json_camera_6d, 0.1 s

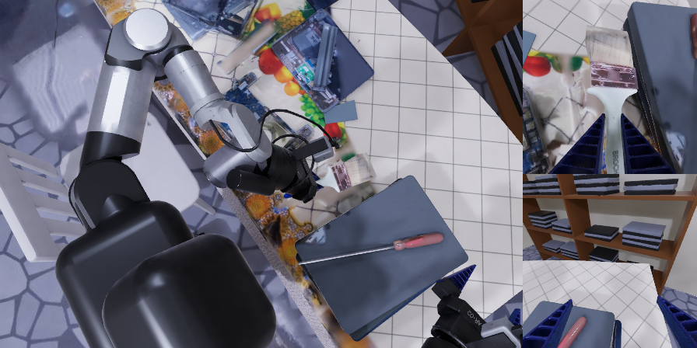R 427 214 675, 71 -58 39, 67 72 -15, 103. L 137 20 872, 67 16 72, 30 83 -47, 22. Camera 1012, 0 -21 -98
{"right": {"position": [0.427, 0.214, 0.675], "rotation": [0.197, -0.369, -0.908, 0.673, 0.725, -0.148], "gripper": 0.103}, "left": {"position": [0.137, 0.020, 0.872], "rotation": [0.677, -0.533, -0.507, 0.304, 0.830, -0.468], "gripper": 0.022}}

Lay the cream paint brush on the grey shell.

{"right": {"position": [0.427, 0.213, 0.675], "rotation": [0.198, -0.368, -0.908, 0.673, 0.725, -0.147], "gripper": 0.103}, "left": {"position": [0.145, 0.015, 0.849], "rotation": [0.667, -0.530, -0.523, 0.296, 0.833, -0.467], "gripper": 0.000}}
